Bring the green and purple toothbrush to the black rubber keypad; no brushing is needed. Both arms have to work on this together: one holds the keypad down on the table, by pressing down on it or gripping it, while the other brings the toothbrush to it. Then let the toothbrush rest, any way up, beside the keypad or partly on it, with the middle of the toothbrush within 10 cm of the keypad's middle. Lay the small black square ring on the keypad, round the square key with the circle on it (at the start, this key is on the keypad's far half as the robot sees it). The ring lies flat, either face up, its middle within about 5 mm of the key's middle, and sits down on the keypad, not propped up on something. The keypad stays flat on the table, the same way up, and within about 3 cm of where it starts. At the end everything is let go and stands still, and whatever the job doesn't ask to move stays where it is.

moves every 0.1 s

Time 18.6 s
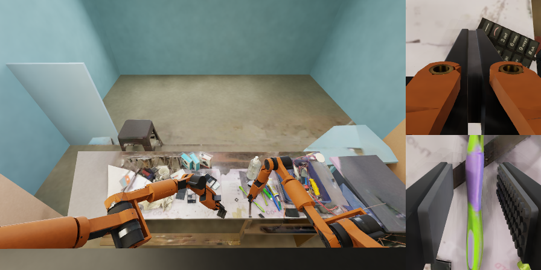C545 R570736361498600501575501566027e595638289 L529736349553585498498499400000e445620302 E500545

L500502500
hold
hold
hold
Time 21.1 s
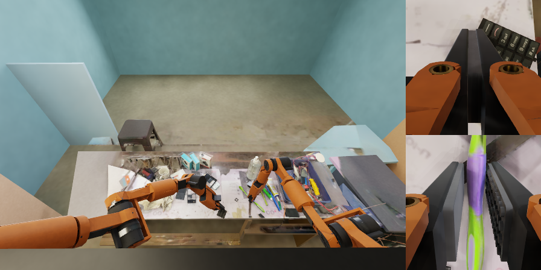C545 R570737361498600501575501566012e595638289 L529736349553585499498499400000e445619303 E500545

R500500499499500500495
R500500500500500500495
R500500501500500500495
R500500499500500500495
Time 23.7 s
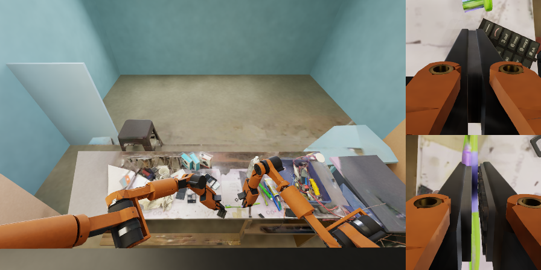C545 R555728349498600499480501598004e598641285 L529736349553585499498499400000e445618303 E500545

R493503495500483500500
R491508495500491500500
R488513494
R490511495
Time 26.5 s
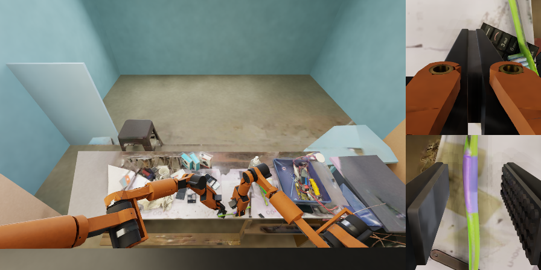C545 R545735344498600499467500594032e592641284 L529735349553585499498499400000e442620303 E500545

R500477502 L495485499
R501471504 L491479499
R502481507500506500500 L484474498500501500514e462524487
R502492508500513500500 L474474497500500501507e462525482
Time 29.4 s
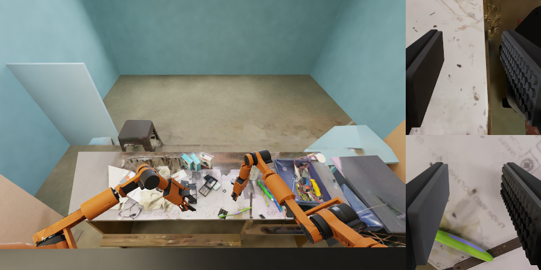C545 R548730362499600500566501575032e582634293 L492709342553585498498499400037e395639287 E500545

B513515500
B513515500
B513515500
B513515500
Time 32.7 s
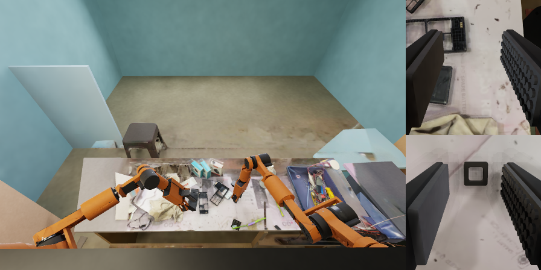C545 R549736362499600500568501573032e581634294 L492709342553585498498499400037e395639287 E500545

R500504500499500499495
R501504500
R501504500
R500504500
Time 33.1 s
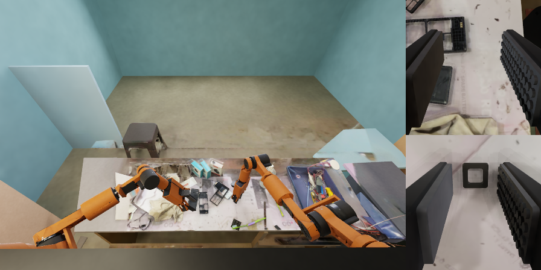C545 R549737362499600499568501573028e580633295 L492709342553585498498499400037e395639287 E500545

R500503501
R500503501
R500504500
R500504500
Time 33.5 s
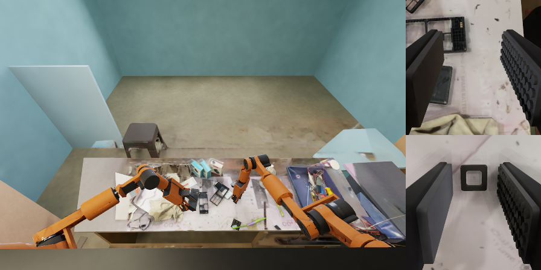C545 R549738362499600499569501573028e580632295 L492709342553585498498499400037e395639287 E500545

R500500500
R500500500
R500501499
R500499499
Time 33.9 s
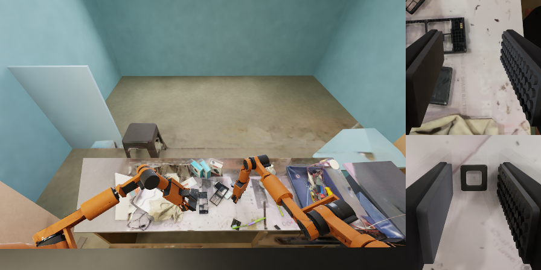C545 R549738362499600500568501573028e580632295 L492709342553585498498499400037e395639287 E500545

R500498499
hold
hold
R500500500500500500495
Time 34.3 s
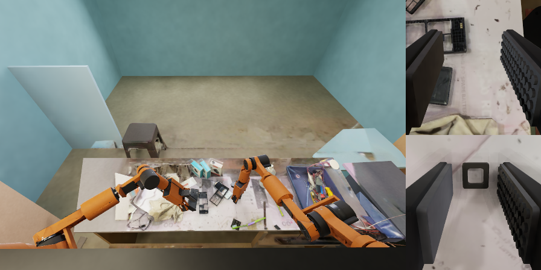C545 R549738362499600499568501573027e580633295 L492709342553585498498499400037e395639287 E500545

R500500500499500500495
R500500500500500500495
R499500501500500500495
R500501500499500500495
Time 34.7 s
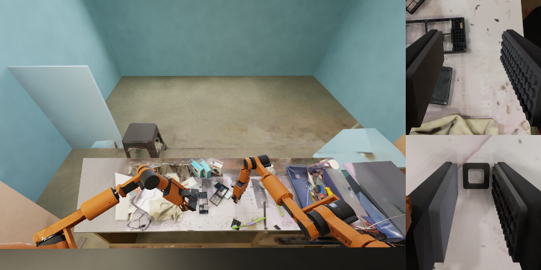C545 R549738362499600499568501573020e580632295 L492709342553585498498499400037e395639287 E500545

R500499501500500500495
R500500500500500500495
R499501499500500500495
R500500500500500500495
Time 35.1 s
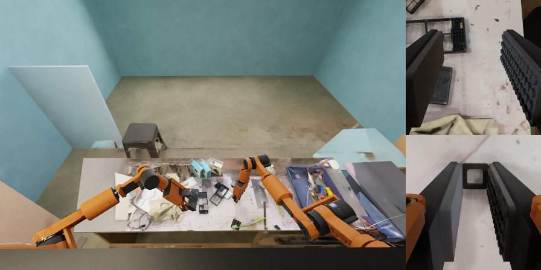C545 R549738362499600499568501573015e580632295 L492709342553585498498499400037e395639287 E500545

R500500500500500500495
R500500500500500500495
R500500500500500500508
hold
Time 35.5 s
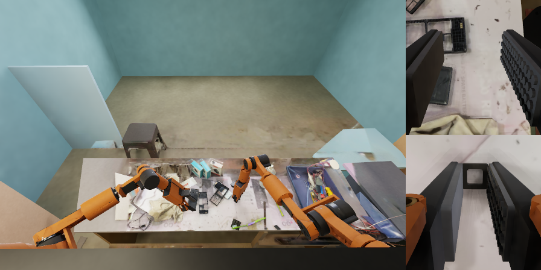C545 R549738362499600499568501573015e580632295 L492709342553585498498499400037e395639287 E500545

hold
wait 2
R499494500
R500487500
R499480496500502500500
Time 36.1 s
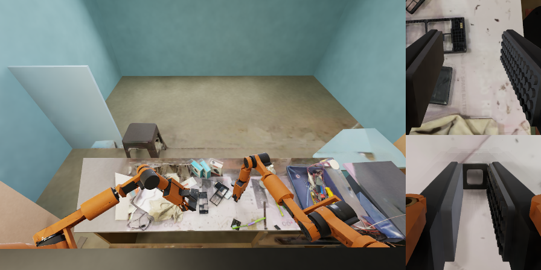C545 R549734361499600499568501573015e581634294 L492709342553585498498499400037e395639287 E500545

R499475491
R498482488500512500500
R498491485500523500500
R497496479500525500500
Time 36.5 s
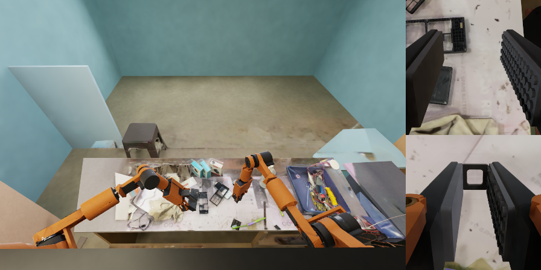C545 R548727356499600499584501554015e582638287 L492709342553585498498499400037e395639287 E500545

R496498475500526500500
R495498473501527500500
R495500472500527500500
R496500472500527500500
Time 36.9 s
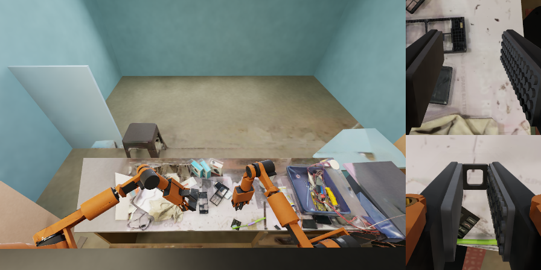C545 R547727344499600500599501514015e580644275 L492709342553585498498499400037e395639287 E500545

R495499473500528500500
R495500473500526500500
R496500476500524500500
R497500480500520500500
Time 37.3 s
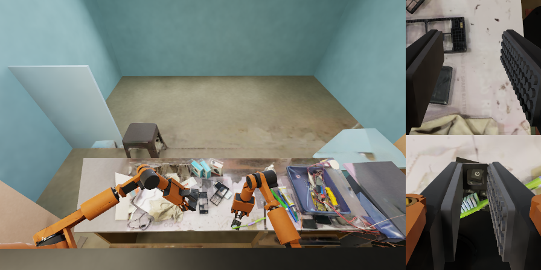C545 R545726334499600500597501475015e576647264 L492709342553585498498499400037e395639287 E500545

R497500483500517500500
R498501489500514500500
R498502493500510500500
R499506497500506500500e503501500
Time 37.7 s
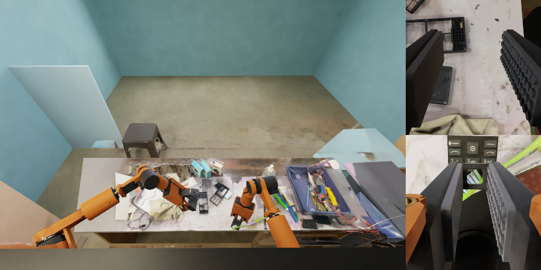C545 R544727329499600500590501457015e574648258 L492709342553585498498499400037e395639287 E500545

R499509501e506501504
R500507504
R500506505
R500503503
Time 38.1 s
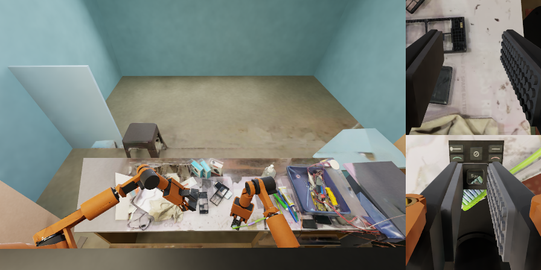C545 R544730331500600500590501456015e575648260 L492709342553585498498499400037e395639287 E500545

hold
hold
hold
R501505502
R502511504
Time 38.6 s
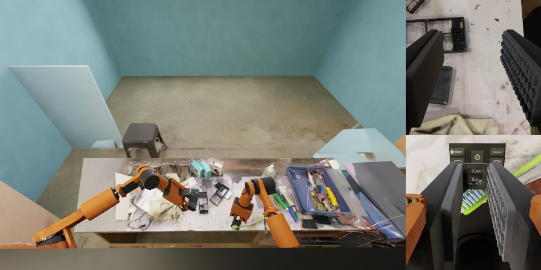C545 R544732331499600500590501456015e575648260 L492709342553585498498499400037e395639287 E500545

R503511504
R503510503
R502508503
R502506502
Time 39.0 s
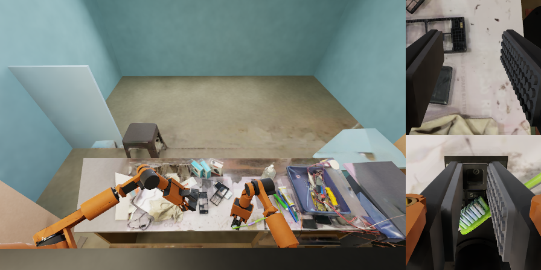C545 R545736332500600500590500456015e575647261 L492709342553585498498499400037e395639287 E500545

R501503501
hold
hold
hold
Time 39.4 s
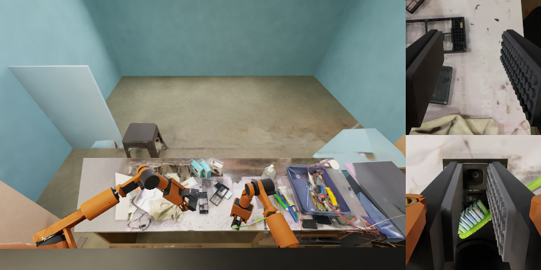C545 R545736333500600500590500455015e576647262 L492709342553585498498499400037e395639287 E500545

R500500500499500500514
R500500500499501500512
R500500501500501500508
hold
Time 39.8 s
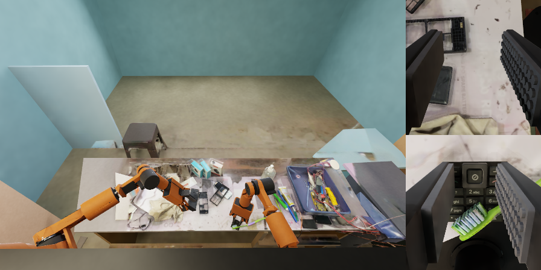C545 R546736333500600500589500455025e575647262 L492709342553585498498499400037e395639287 E500545

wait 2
R500494500
R500489500
R500481501500500500505
R501474503500500500505
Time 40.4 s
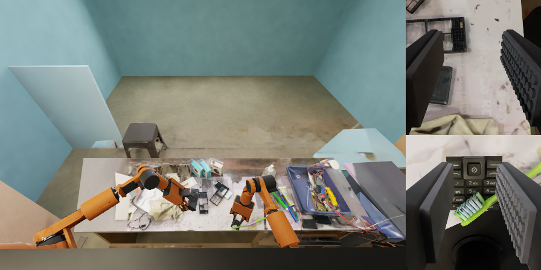C545 R546730333500600500589500455027e575647262 L492709342553585498498499400037e395639287 E500545

R503472505500500500515
R504472507500500500512
R503477506500500500514
R502482505500500500509
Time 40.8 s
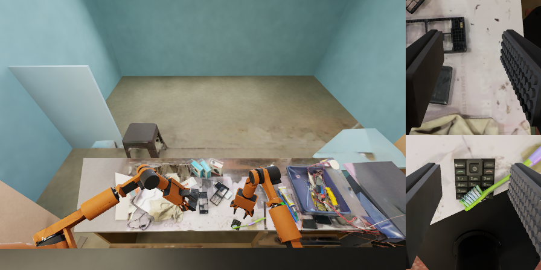C545 R547719335499600500589500455043e576646265 L492709342553585498498499400037e395639287 E500545

R501488503500500500508
R501493502e506500505
R500497501e506500504
hold
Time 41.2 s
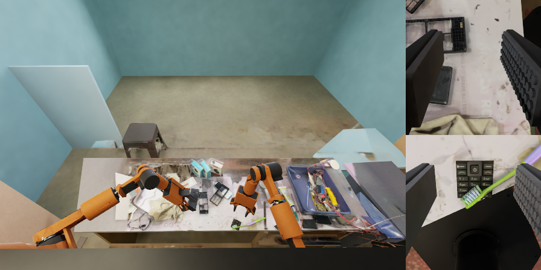C545 R547716336499600500590500455048e577646267 L492709342553585498498499400037e395639287 E500545

hold
hold
hold
hold
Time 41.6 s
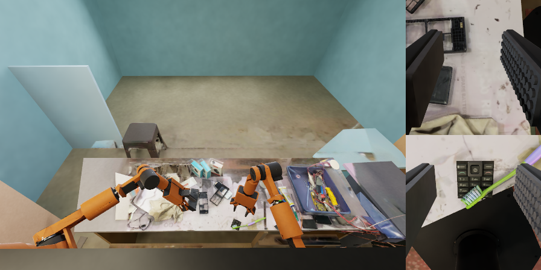C545 R547716336499600500589500455048e577646267 L492709342553585498498499400037e395639287 E500545

hold
hold
hold
hold
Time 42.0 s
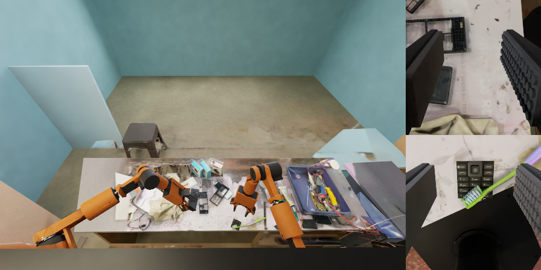C545 R547716336499600500589501455048e577646267 L492709342553585498498499400037e395639287 E500545

hold
hold
hold
hold
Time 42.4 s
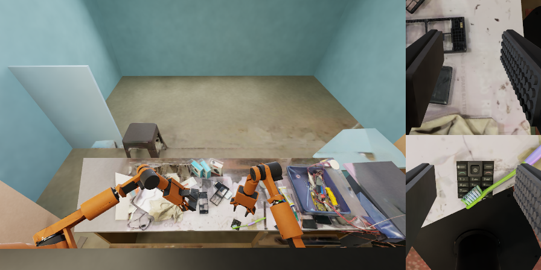C545 R547716336499600500589500455048e577646267 L492709342553585498498499400037e395639287 E500545

done
